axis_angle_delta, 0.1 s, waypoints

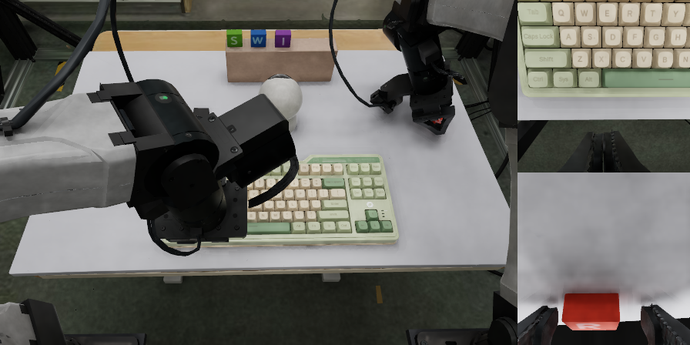R 419 -327 18, -14 -51 -85, 96 -27 0, 51. L 158 92 100, 21 0 -98, 0 -100 0, 0. Camera -47 36 550, 54 -2 -84, -2 -100 1

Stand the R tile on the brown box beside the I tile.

right position: 0.1 -0.1 0.1; rotation: -0.50 0.77 0.39 0.3
left position: 0.0 0.0 -0.1; rotation: 0.25 0.47 0.85 0.5
